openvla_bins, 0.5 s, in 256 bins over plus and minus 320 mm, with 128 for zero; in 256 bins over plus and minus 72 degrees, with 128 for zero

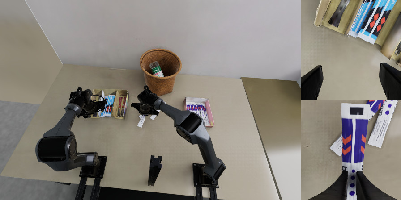R -35 84 943, -6 46 89, 94 33 -11, 9. L -308 70 882, -3 36 93, 88 -44 19, 69. Camera 926, 3 -56 -83

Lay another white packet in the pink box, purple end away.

151 126 130 127 126 120 0 128 128 128 128 128 128 179
